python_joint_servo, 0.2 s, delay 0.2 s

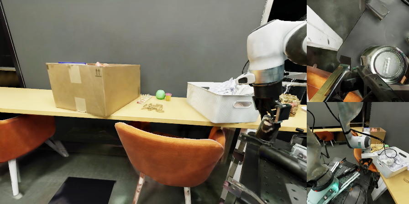R joints -37 6 10 -153 -36 144 -31, 295 -201 94, -30 -21 -93, -58 81 1, 54. Camera 348 417 292, 63 -71 -31, -74 -68 5
arm.servo_j([-0.649, 0.109, 0.176, -2.676, -0.622, 2.518, -0.545])
arm.gripper.move(0.054)

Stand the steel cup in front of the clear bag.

arm.servo_j([-0.692, -0.166, 0.111, -2.579, -0.436, 2.239, -0.925])
arm.gripper.move(0.014)
